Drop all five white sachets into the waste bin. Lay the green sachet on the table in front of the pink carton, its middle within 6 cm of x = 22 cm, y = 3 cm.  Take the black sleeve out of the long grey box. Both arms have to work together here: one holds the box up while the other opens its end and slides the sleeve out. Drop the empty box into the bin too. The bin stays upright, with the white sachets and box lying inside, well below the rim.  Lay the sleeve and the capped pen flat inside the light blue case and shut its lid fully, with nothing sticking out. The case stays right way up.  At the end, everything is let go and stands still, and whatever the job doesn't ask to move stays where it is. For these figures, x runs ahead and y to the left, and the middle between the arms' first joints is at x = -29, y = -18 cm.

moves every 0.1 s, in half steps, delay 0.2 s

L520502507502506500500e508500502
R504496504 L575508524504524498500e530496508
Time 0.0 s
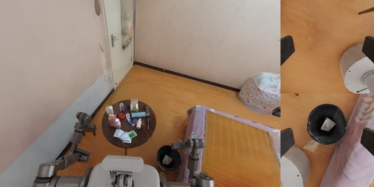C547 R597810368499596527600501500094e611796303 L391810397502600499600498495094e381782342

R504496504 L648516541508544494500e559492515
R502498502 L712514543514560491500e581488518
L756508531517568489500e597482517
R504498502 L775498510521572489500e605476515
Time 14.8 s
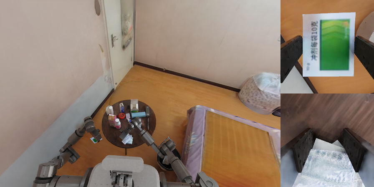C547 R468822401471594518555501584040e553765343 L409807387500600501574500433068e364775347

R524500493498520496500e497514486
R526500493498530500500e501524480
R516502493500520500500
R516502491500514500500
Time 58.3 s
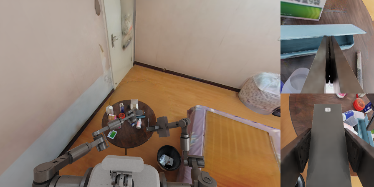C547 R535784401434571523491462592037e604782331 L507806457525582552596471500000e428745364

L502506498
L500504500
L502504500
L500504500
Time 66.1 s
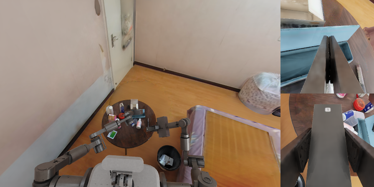C547 R535784401434571523491462592037e604782331 L507805466533571562593466489000e421752363

L495494488
hold
hold
hold
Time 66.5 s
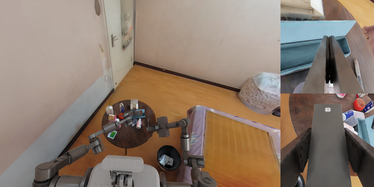C547 R535784401434571523491462592037e604782331 L505802461533571562593466490000e418755363

hold
L502500500500502500500e498502500
L506500496502508500500e492504500
L508498492504514502500e486510499
L511500487506520504500e482512499
L517500481510524503500e476516497
L517498477512528505500e470520495
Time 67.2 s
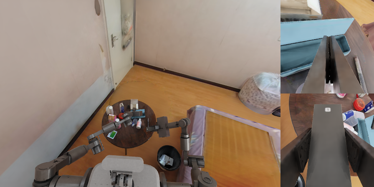C547 R535784401434571523491462592037e604782331 L506802461537570561593468482000e416756363

L519496471514534505500e468520496
L520496463516538505500e462522494
L520496457518540505500e460522494
L522492451520540505500e458522492
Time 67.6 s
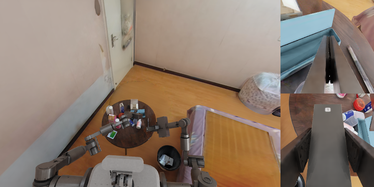C547 R535784401434571523491462592037e604782331 L510801455548566558587475457000e410760362

L521490445522542505500e457522490
L519488439524542503500e453524488
L517484435526542501500e451522488
L515484431528542501500e453522486
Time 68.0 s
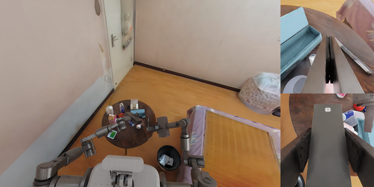C547 R535784401434571523491462592037e604782331 L515799443563558551569488428000e400765360

L512482427528538501500e455520486
L510480425528536499500e455518486
L508478425528536499500e455516484
L502478428526532497500e457516484
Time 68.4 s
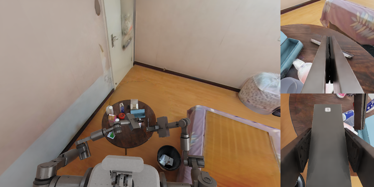C547 R535784401434571523491462592037e604782331 L519794428577549541543507410000e390770357

L501476432526528495500e459514484
L499480436524524495500e463512486
L497480442520522495500e469508488
L498482450518518497500e473506489
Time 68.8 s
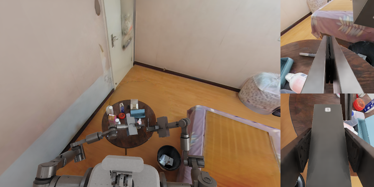C547 R535784401434571523491462592037e604782331 L520789412587539531521527406000e381773354

L498484462514512497500e480506491
L497488472510510498500e486504493
L497494484506506498500e490502497
L500498494e496502498
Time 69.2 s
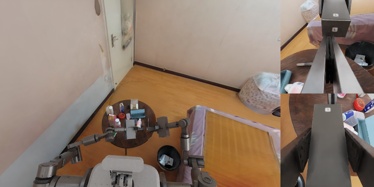C547 R535784401434571523491462592037e604782331 L519786402591534524510538408000e376774352

hold
hold
hold
hold
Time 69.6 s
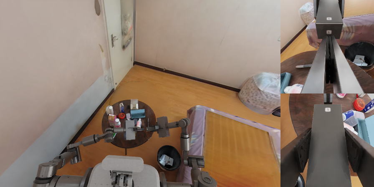C547 R535784401434571523491462592037e604782331 L519785401592533523509539408000e375775351

L500492498500500498528
L498486496500498496528
L498492496500498498536e511522479
L500500498500500500525e511516485
L502502500498500500506
hold
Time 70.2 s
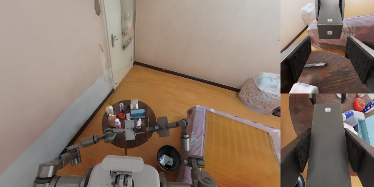C547 R535784401434571523491462592037e604782331 L518784400592532524510539409050e375777349

hold
hold
L508498500
L516496501
L520496501500500500495e541524480
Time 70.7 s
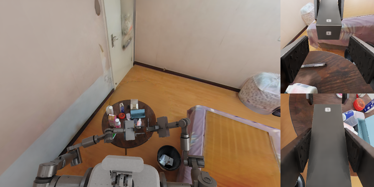C547 R535784401434571523491462592037e604782331 L519784400592532523510539408053e377778348

L522498501500500500495e549532472
L514498497498500498492
L504498498500500500492
L500500500500500500492
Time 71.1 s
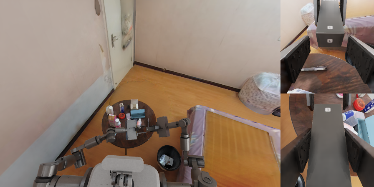C547 R535784401434571523491462592037e604782331 L523783400592532524510539408047e383781346

L500502500500500500492
L500500500500500500493
hold
hold
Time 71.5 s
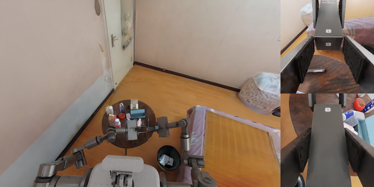C547 R535784401434571523491462592037e604782331 L523783400592532523510539408037e384782345

hold
L496502500500500500507
L492502500
L490502498e509516480
L490502498e513522475
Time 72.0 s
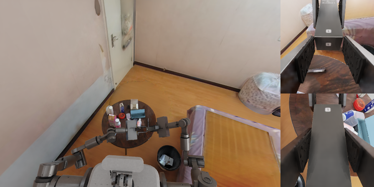C547 R535784401434571523491462592037e604782331 L523783400592531523510538408037e384782345

L492502498
L490502500
L488506503500502496500
L488510503502504490500e487512485
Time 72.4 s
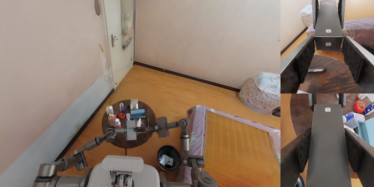C547 R534783401433571523491462592037e604782331 L521783399592531523510539408036e385784342

L488510503501506484500e481510485
L490512502499508480500
L490512504501510476500
L490514508501510474500
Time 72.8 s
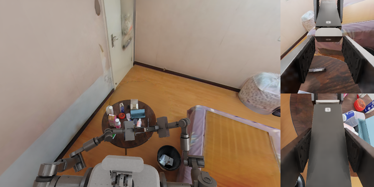C547 R535784401434571523491462592037e604782331 L519785400595522520510539409035e381785340

L494508506495504486514e509512486
L498500502494500496512e507510488
hold
hold
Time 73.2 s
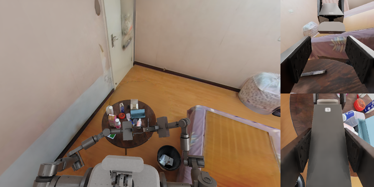C547 R535784401434571523491462592037e604782331 L516788402598510515510539408047e377784341

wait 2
L504490496500494506505
L510482492498490510505
L511478489501490512500e519518481
L512478491501488512500e552544451
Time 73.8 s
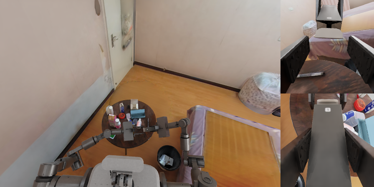C547 R535784401434571523491462592037e604782331 L518787400598512516511537408051e376784342

L510486494502492506500
L510488492500492508505
L510482492497486512500
L511478489497486510500
